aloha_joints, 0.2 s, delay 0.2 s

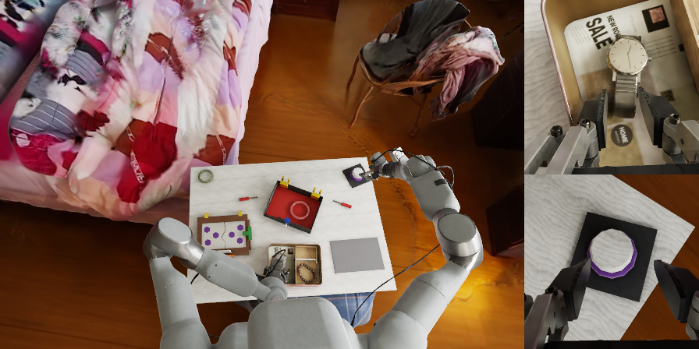R joints 24 41 -95 45 79 -16 -40, 668 -422 98, 41 29 -86, 57 -82 0, 57. L joints -12 -73 95 -121 -121 -18 -72, 303 -20 46, 41 -12 -91, -29 -96 0, 27. Camera 49 49 1391, 44 -2 -90, -6 -100 -1
[-0.218, -1.266, 1.656, -2.104, -2.108, -0.306, -1.257, 0.26, 0.420, 0.721, -1.663, 0.789, 1.386, -0.287, -0.700, 0.57]

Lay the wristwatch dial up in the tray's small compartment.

[-0.214, -1.268, 1.657, -2.104, -2.104, -0.307, -1.257, 0.00, 0.420, 0.721, -1.663, 0.789, 1.386, -0.287, -0.700, 0.58]
